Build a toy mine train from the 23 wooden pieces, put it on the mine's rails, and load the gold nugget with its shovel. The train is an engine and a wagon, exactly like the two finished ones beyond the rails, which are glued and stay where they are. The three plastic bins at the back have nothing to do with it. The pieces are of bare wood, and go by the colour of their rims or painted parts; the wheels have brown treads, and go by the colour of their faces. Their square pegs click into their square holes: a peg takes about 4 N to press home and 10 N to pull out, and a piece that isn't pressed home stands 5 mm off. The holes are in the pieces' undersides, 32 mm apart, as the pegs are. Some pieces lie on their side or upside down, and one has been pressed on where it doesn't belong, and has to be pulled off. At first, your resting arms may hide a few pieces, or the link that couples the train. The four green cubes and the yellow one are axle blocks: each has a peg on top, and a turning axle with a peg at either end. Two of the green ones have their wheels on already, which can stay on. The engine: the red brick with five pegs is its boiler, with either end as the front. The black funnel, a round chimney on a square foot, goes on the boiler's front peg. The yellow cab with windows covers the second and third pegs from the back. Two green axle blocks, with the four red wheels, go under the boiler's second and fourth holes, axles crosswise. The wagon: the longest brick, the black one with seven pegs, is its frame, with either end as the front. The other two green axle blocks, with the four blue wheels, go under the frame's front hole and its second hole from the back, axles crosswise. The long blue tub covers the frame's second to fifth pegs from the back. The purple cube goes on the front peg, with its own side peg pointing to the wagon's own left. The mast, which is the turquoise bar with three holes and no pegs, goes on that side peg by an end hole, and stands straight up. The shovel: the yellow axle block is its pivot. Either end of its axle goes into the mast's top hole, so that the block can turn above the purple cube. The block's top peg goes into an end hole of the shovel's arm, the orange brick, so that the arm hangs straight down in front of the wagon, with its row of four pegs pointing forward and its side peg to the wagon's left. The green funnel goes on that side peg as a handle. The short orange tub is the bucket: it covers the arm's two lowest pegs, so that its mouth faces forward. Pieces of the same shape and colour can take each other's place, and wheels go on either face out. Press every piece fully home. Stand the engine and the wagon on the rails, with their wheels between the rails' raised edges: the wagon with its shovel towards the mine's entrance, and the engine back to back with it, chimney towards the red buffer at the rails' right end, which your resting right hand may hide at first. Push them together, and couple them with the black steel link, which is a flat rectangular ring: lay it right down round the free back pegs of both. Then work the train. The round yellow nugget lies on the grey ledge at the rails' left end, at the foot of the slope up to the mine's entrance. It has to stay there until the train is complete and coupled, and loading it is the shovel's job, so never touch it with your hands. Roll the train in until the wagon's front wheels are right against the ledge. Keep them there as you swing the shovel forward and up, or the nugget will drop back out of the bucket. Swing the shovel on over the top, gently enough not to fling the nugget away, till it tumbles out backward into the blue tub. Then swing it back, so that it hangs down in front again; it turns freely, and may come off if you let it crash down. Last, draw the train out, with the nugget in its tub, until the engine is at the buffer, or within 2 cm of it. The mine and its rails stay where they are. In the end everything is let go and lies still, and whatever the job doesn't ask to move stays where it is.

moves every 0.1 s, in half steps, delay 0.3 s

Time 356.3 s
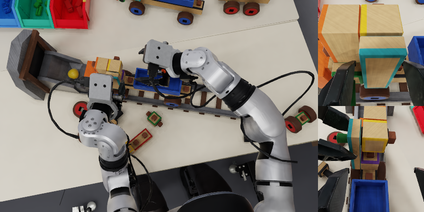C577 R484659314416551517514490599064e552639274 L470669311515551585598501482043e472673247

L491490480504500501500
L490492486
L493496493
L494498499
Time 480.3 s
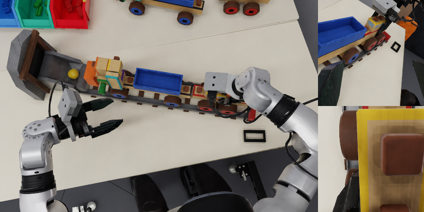C577 R541691303474596506515498599031e577640267 L475657287590523536542457420064e441649227

R500500498498498500513
R500500498498500500511
R503496507
R503496507
R501496506
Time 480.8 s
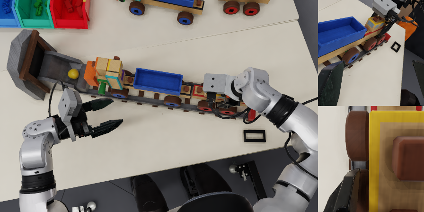C577 R541692302474596503513501599042e577640267 L475657287590523536542457420064e441649227

R501496504
R506482503
R508466501
R514442499
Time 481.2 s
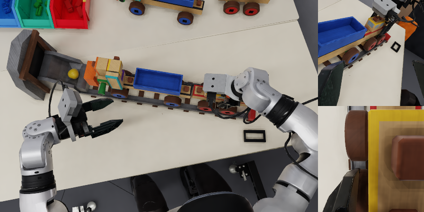C577 R541692302474596503514500599043e577640267 L475657287590523536542457420064e441649227

R515430495
R513422498499496492500
R508426501499492484500
R505412505498490475500
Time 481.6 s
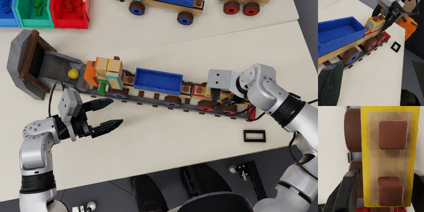C577 R543685303473596505515499599043e578637266 L475657287590523536542457420064e441649227

R507400505497492469500
R502424476497498471500
R502458445496506475500
R503492450495508485500
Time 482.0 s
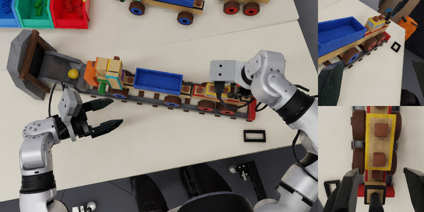C577 R543668303481598505509497600043e576628266 L475657287590523536542457420064e441649227

R500528453497502495500
R504556456497500504500
R501564447501496506500e535518484
R503562452503490509500e538520480
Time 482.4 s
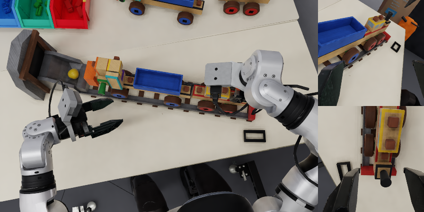C577 R542660297492600505508496600043e573620265 L475657287590523536542457420064e441649227

R511568453501486508500
R518572458501486508500
R526560466503482509500
R538552470502482511500
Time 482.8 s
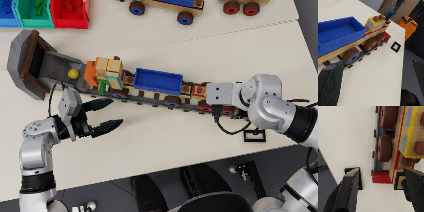C577 R544671289489599505507496600043e580624261 L475657287590523536542457420064e441649227

R545550474500484510500
R549544474498488510500
R551536477496492509500
R548528480497496508500
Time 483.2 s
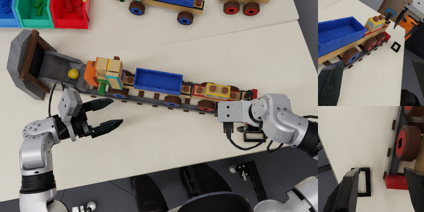C577 R551681283484599504501496600043e588628254 L475657287590523536542457420064e441649227

R541524485497496508500
R529518487497498506500
R526516489
R525514488495502503500
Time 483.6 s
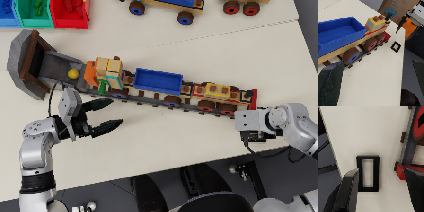C577 R560687279478598502498497600043e593628245 L475657287590523536542457420064e441649227

R526514489
R522512490
R520512489496502501500
R520512489
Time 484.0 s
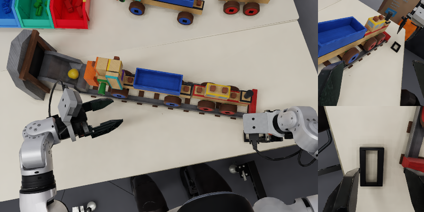C577 R564688278475597502498498600043e594627242 L475657287590523536542457420064e441649227

R520512489496502501500
R518512489
R514510492
R509508494
